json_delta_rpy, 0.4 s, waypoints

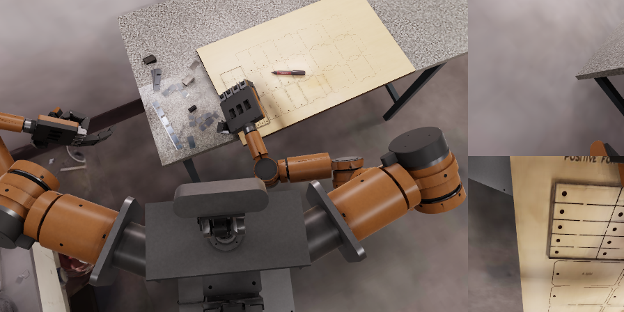R 423 -78 37, 20 -24 -95, -92 29 -27, 43, tips -94 -79 144, -99 -119 151, -75 -136 150, -37 -90 44, -19 -109 35. L 438 516 94, 94 2 -35, 1 -100 -1, 151, tips -94 46 167, -183 208 115, -159 231 111, -37 91 43, -19 109 34. Camera -159 -22 1264, 31 -1 -95, -9 -100 -1

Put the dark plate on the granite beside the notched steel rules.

{"right": {"position": {"x": -9.6, "y": 4.9, "z": 0.0}, "rotation": {"roll": 1.3, "pitch": -0.5, "yaw": -7.1}, "grip": 0.28, "thumb": {"thumb_x": 0.1, "thumb_y": -0.3, "thumb_z": -0.3}, "index": {"index_x": -0.5, "index_y": -0.7, "index_z": 0.1}, "middle": {"middle_x": -0.1, "middle_y": -0.1, "middle_z": 0.0}, "ring": {"ring_x": -0.8, "ring_y": -0.5, "ring_z": -1.4}, "little": {"little_x": -0.4, "little_y": -0.2, "little_z": -0.7}}, "left": {"thumb": {"thumb_x": 0.0, "thumb_y": -0.1, "thumb_z": 0.0}, "index": {"index_x": 0.3, "index_y": -0.2, "index_z": 0.4}, "middle": {"middle_x": 0.1, "middle_y": -0.1, "middle_z": 0.1}, "ring": {"ring_x": -0.4, "ring_y": 0.3, "ring_z": -0.8}}}
